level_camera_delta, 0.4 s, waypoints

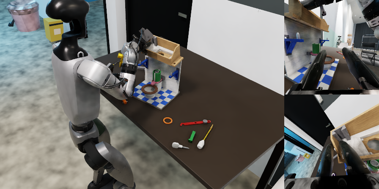R 25 524 1116, 46 20 86, 75 43 -50, 14. L -58 667 1016, 91 -32 -27, -31 -9 -95, 40. Camera 783, 0 60 80, 100 0 0

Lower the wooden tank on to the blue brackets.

R498505499497499502486 L500500500500500500501
